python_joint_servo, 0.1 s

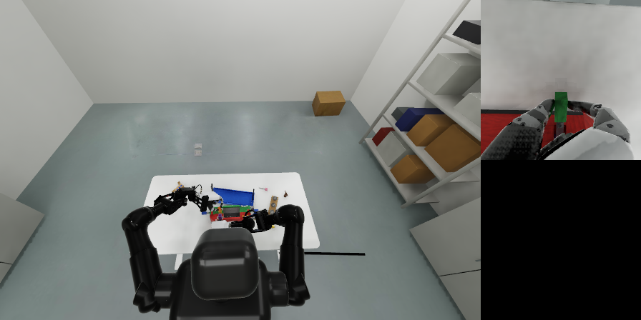R joints 91 -9 -24 98 -122 -1 -2, 295 43 45, 18 2 -98, -7 100 1, 13, tips -1 129 191, -1 165 211, -15 121 160, -37 126 155, -59 132 151. L joints -91 28 25 -69 56 -11 -25, 405 48 131, -44 -47 -77, 74 -68 0, 14, tips 6 110 200, 7 160 212, 18 115 159, 40 119 155, 62 123 151. Camera -51 -45 1141, 63 -3 -77, -3 -100 2
right.servo_j([1.580, -0.162, -0.418, 1.705, -2.138, -0.020, -0.043])
right.gripper.move(0.013)
right.move_thumb(-0.001, 0.129, 0.191)
right.move_index(-0.001, 0.165, 0.211)
right.move_middle(-0.015, 0.121, 0.160)
right.move_ring(-0.037, 0.126, 0.155)
right.move_little(-0.059, 0.132, 0.151)
left.servo_j([-1.580, 0.493, 0.434, -1.204, 0.979, -0.192, -0.441])
left.gripper.move(0.014)
left.move_thumb(0.006, 0.110, 0.200)
left.move_index(0.007, 0.160, 0.212)
left.move_middle(0.018, 0.115, 0.159)
left.move_ring(0.040, 0.119, 0.155)
left.move_little(0.062, 0.123, 0.151)

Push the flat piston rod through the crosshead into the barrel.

right.gripper.move(0.000)
right.move_index(-0.001, 0.164, 0.211)
left.servo_j([-1.580, 0.488, 0.434, -1.193, 0.980, -0.194, -0.446])
left.gripper.move(0.000)
